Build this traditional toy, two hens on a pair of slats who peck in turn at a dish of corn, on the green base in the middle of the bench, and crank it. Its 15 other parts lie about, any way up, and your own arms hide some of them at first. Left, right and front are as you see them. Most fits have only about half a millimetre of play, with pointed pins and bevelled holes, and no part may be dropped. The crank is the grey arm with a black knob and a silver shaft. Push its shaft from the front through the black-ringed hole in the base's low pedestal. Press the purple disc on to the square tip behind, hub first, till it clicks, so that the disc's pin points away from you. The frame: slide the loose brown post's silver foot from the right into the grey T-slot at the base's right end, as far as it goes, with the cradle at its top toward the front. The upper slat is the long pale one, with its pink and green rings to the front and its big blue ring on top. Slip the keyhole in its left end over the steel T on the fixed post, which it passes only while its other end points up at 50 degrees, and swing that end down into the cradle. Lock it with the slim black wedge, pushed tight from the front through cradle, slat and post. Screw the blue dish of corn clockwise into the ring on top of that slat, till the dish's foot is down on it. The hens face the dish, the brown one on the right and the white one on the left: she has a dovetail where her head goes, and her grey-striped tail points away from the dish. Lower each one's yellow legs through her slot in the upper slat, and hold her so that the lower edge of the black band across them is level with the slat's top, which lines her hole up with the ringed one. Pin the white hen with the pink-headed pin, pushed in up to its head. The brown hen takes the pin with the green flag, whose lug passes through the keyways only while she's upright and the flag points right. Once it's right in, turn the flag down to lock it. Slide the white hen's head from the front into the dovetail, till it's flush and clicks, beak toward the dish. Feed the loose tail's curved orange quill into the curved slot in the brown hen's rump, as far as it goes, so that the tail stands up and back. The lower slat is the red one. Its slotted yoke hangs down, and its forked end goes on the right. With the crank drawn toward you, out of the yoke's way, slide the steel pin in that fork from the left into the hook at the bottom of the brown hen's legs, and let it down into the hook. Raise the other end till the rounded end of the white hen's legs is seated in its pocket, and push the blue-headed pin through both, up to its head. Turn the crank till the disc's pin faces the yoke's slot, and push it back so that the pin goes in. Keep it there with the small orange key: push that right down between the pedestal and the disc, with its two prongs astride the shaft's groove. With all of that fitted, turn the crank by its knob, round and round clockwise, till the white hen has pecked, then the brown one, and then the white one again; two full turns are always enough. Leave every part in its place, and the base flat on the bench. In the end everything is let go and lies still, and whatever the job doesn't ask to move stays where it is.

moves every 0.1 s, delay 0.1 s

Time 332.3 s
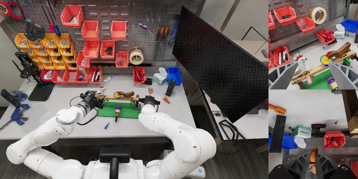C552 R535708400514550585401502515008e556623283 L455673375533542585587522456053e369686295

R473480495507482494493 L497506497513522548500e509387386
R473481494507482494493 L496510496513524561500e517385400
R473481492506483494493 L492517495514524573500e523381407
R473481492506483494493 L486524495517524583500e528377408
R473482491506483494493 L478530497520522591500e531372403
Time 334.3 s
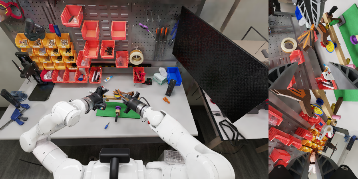C552 R484681377432527568448547429008e563624264 L464673374541553574469585457053e378687309

R497498499 L542476494461491542500e657230362
L543479495460491542500e660229364
L539481497461489543500e661228363
L533484498461486545500e660227360
L529486499462484546500e660226358
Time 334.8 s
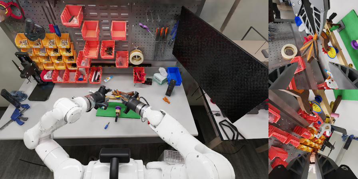C552 R483681377431527567449548428008e563624264 L470672375548555568464583458053e380687313

L517486498464479546500e656225351
L508483496466477547500e652225344
L509483496466477547500e652225344
L509483496466477547500e652225344
L509483496467477547500e651225344
L509482496467477547500e651224344
L509482496467477547500e651224344
L509482496467477547500e651224344
L509482496467477547500e651224344
L509482496467477547500e651224344
L509482496467477547500e652224344
L509482496467477547500e652224344
L509482496467477547500e652224344
L509482496467477547500e652224344
L509482496467477547500e652224344
L509482496467477547500e652224344
L509482496467477547500e652224344
L500500500500500500500
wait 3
L486503504498498498500
L472505507495495495500
L463505509494493494500
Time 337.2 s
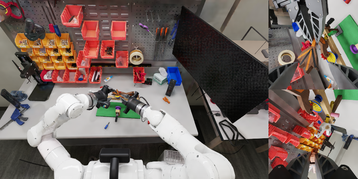C552 R483681377431527567449548428008e563624265 L471675376550558564463581455053e381689314

L463504508495493494500
L463504508495493495500e482503473
L476502505497496497500e487498480
L475502504497495497500
L469502502496494496500
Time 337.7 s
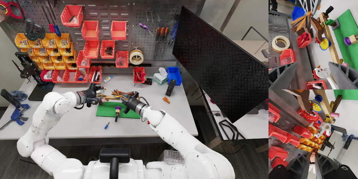C552 R483681377431527567449548428008e563624265 L455677379549559564475580445053e374691304

L463502504496492496500
L475501503497495498500
L480500501497496498500
L481500499498496498500
L480499500498496498500
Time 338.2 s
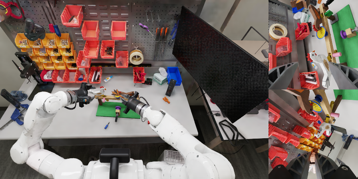C552 R483681377431527567449548428008e563624265 L442678380546561565484577438053e370691296

L485500500499497499500
L487500500499497499500e496496489
L490499499
L491499500499498499500
L492499500
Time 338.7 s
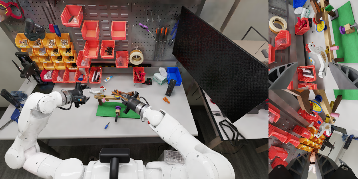C552 R483681377431527567449548428008e563624265 L435678380544562565488576436053e368690291

L492500500499498499500
L492500500
L495499500
L497498500
hold
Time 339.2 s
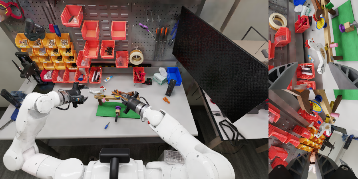C552 R483681377431527567449548428008e563624265 L432678380543562565490575435053e367690289

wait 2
L497499499500499500500e499500498
L489500498499497499500e498499492
L477501497498495498500e495498484
L466500495497493497500e494496475
L457498493497491497500e493493467
